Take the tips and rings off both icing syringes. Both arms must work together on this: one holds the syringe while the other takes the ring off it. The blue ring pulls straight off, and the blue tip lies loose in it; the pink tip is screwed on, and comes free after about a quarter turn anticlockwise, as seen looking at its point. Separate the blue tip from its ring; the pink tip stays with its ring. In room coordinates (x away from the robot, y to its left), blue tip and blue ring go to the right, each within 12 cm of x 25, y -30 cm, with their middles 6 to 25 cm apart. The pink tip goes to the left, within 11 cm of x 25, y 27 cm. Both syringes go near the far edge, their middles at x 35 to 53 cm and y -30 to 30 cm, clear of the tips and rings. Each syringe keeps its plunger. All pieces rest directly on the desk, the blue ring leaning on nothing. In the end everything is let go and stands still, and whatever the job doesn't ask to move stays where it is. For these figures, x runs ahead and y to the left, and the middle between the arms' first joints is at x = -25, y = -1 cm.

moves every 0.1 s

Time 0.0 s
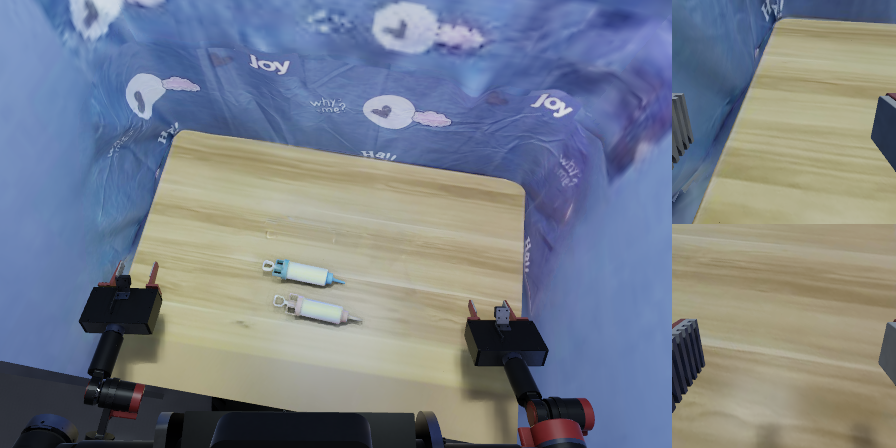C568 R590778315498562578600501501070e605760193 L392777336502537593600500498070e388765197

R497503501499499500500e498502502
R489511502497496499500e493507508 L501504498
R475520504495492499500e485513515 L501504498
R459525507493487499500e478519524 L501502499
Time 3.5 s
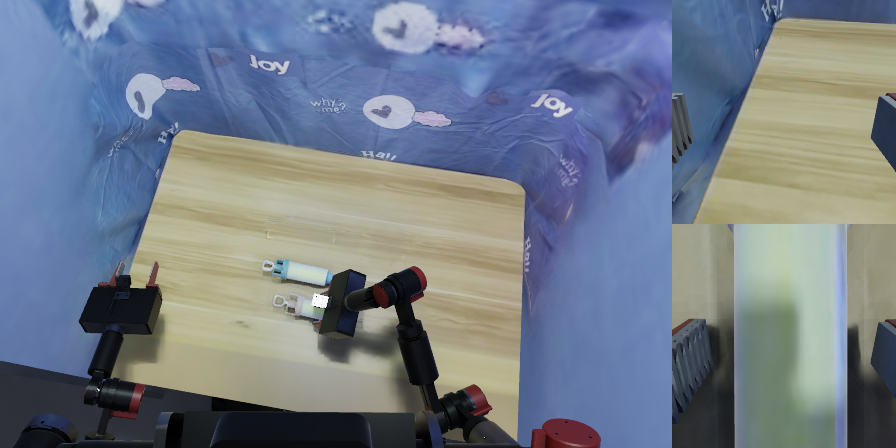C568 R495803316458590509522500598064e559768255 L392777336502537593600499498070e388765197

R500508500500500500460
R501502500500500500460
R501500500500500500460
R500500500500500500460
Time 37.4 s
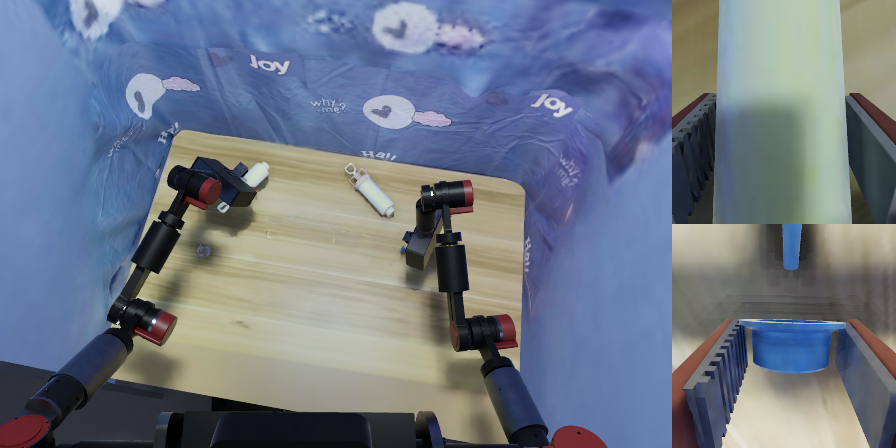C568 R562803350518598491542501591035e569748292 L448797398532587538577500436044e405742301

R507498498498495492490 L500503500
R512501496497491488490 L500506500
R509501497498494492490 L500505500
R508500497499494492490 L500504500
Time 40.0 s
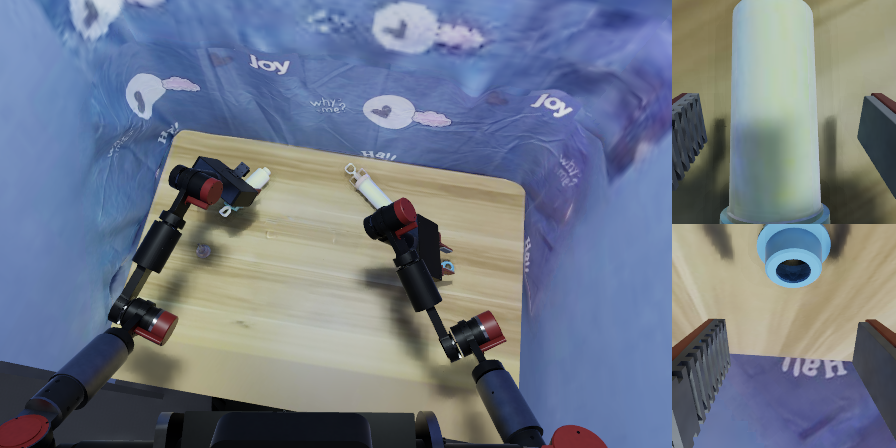C568 R576795345568573499500502600049e564751289 L448796398532587538576500435060e405741302

R495462501 L500461501
R499450500 L500451501
R500470501 L501470501
R500493501 L500493500
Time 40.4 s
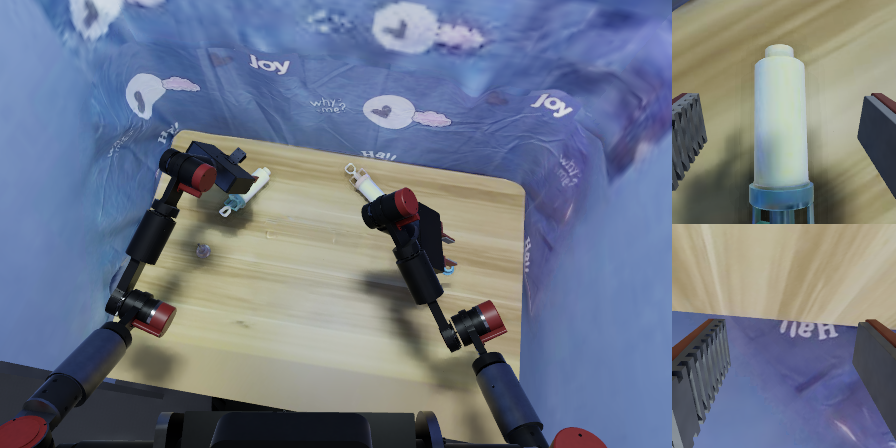C568 R574780345568573500499501600049e563747293 L449781398532586539576501435060e405737304

hold
hold
hold
hold
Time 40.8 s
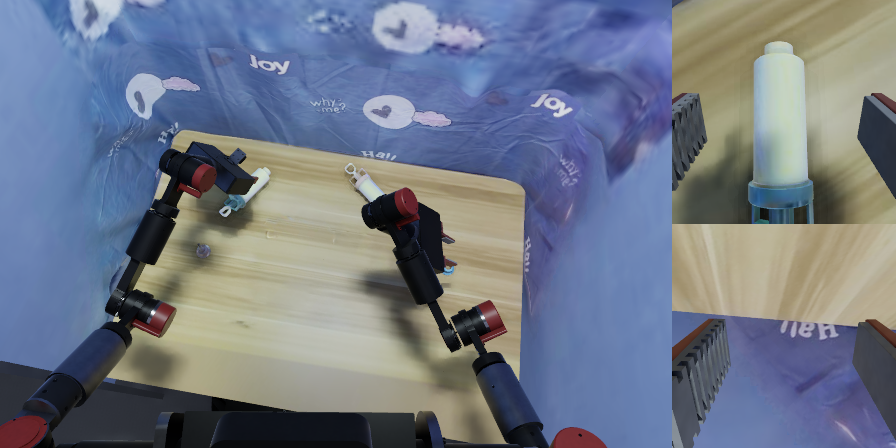C568 R574780345568573500499501600049e563747293 L449781398532586539576501435060e405737304

hold
hold
hold
hold
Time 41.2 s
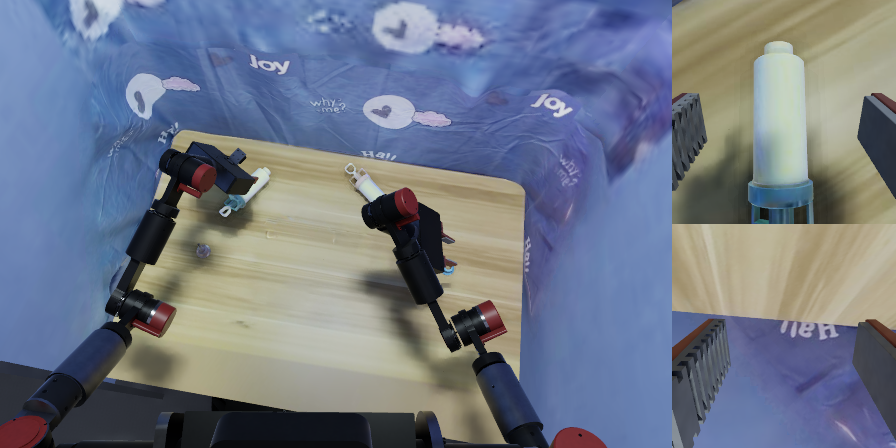C568 R574780345568573500500501600049e563747293 L449781398532587538576500435060e405737304

hold
hold
hold
hold
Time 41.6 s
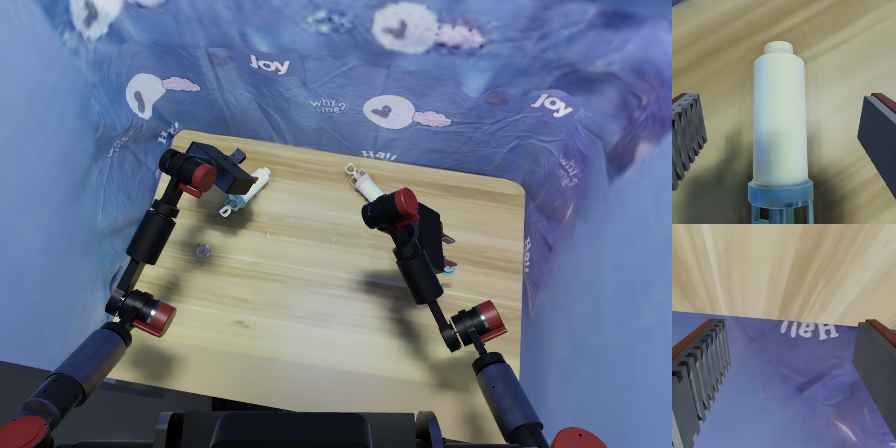C568 R574780345568573500500501600049e563747293 L449781398532587538576500435060e405737304

done
